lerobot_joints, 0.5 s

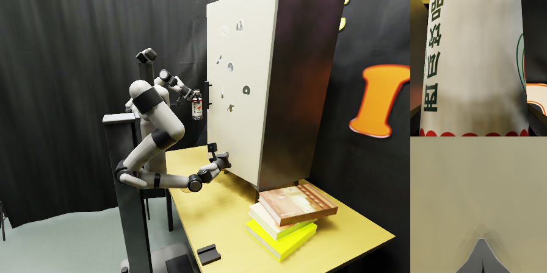R joints 57 1 4 -137 -16 -32 -47, 344 -68 234, 78 61 14, 52 -76 39, 0. L joints 39 66 102 -138 -38 -79 -35, 328 333 442, 77 -5 -64, 7 100 1, 64. Camera -110 -893 672, 35 87 -34, 93 -37 0
{"right_j1.pos": 56.6, "right_j2.pos": 1.2, "right_j3.pos": 3.7, "right_j4.pos": -136.5, "right_j5.pos": -15.9, "right_j6.pos": -32.3, "right_j7.pos": -47.4, "right_grip.pos": 0, "left_j1.pos": 39.1, "left_j2.pos": 66.2, "left_j3.pos": 101.7, "left_j4.pos": -137.8, "left_j5.pos": -38.2, "left_j6.pos": -79.3, "left_j7.pos": -34.7, "left_grip.pos": 71}

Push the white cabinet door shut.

{"right_j1.pos": 55.5, "right_j2.pos": 3.4, "right_j3.pos": -0.8, "right_j4.pos": -136.3, "right_j5.pos": -15.2, "right_j6.pos": -25.0, "right_j7.pos": -40.5, "right_grip.pos": 0, "left_j1.pos": 40.6, "left_j2.pos": 59.9, "left_j3.pos": 97.0, "left_j4.pos": -140.5, "left_j5.pos": -58.8, "left_j6.pos": -77.6, "left_j7.pos": -20.8, "left_grip.pos": 66}
